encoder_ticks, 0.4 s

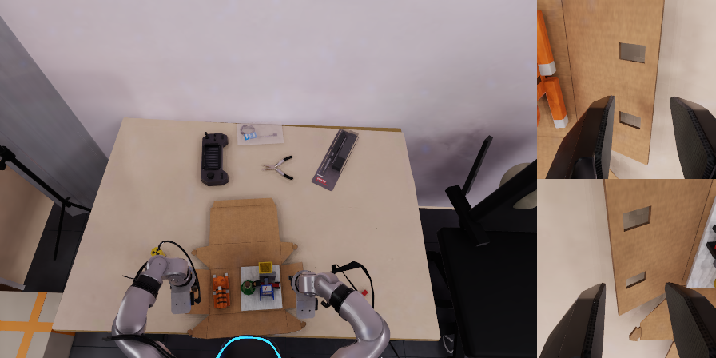R joints -109 -66 108 -6 -24 -34 45, 291 -127 68, 24 2 -97, -7 100 0, 36. L joints -90 71 -87 22 10 -68 -64, 250 210 61, -10 -1 -99, -12 99 1, 35. Camera 67 -23 1098, 48 1 -87, 5 -100 2
806,1302,3272,1978,1775,1664,2563,36,1023,2852,1056,2295,2162,1269,1325,35

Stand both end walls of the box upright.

815,1299,3276,1980,1727,1641,2530,36,1023,2849,1058,2295,2162,1269,1325,36
